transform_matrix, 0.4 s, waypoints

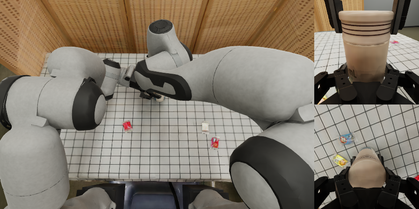R 528 -27 162, 0 -1 -100, -94 35 0, 61. L 527 -32 81, -25 -93 -26, -97 25 0, 61. Camera 136 -21 859, 37 1 -93, 1 -100 0
right matrix: -0.355 -0.935 -0.001 0.528 -0.935 0.355 -0.007 -0.027 0.007 -0.001 -1.000 0.162; gripper: 0.061
left matrix: -0.064 -0.967 -0.245 0.527 -0.251 0.253 -0.934 -0.032 0.966 0.002 -0.259 0.081; gripper: 0.061

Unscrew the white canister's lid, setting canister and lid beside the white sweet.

right matrix: 0.204 -0.979 0.002 0.528 -0.979 -0.204 -0.003 -0.027 0.003 -0.001 -1.000 0.168; gripper: 0.021
left matrix: -0.064 -0.967 -0.248 0.527 -0.246 0.256 -0.935 -0.033 0.967 0.001 -0.254 0.081; gripper: 0.021
